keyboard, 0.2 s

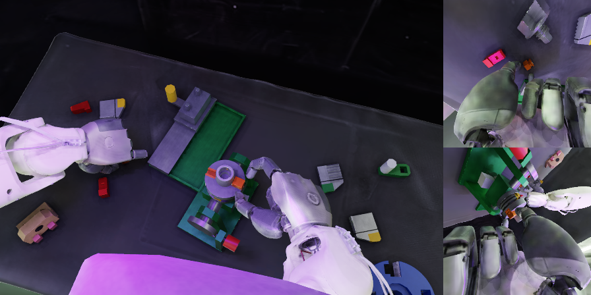R 42 625 195, -62 70 36, -51 -1 -86, 30, tips -45 -74 199, -41 -110 199, -21 -75 99, -2 -79 92, 15 -87 82. L -216 767 302, -10 97 24, 84 -5 54, 34, tips -48 76 198, -46 119 199, -20 75 102, 0 77 96, 19 83 84. Camera 796, 0 92 40, 100 0 0

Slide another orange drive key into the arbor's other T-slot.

R> z2 L> a1 f2 w1 z2
